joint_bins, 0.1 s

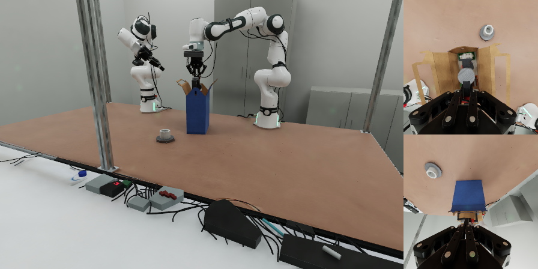R joints 28 -18 2 -132 57 115 78, 338 -120 403, -23 73 -64, -96 -30 0, 0. L joints -22 -11 -35 -118 -6 109 -67, 270 97 342, 0 0 -100, 24 -97 0, 19. Camera 1665 804 487, -85 -41 -32, -43 90 0

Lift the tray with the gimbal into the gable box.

128 128 128 128 128 128 128 0 128 130 127 124 129 134 127 0
